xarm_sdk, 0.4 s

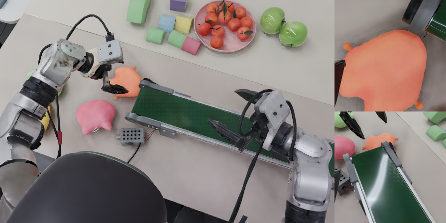R 301 -96 216, 30 90 -33, 93 -35 -9, 84. L 354 175 91, 31 -55 -77, -86 -52 2, 85. Camera 73 -52 733, 33 12 -94, 34 -94 0
right.set_servo_cartesian([300.6, -95.5, 215.9, -164.0, -70.2, 54.3])
right.set_gripper_position(843)
left.set_servo_cartesian([353.8, 175.0, 90.8, 178.3, -39.4, -57.8])
left.set_gripper_position(850)

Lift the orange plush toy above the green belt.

left.set_servo_cartesian([355.0, 185.6, 81.2, 179.2, -35.9, -58.5])
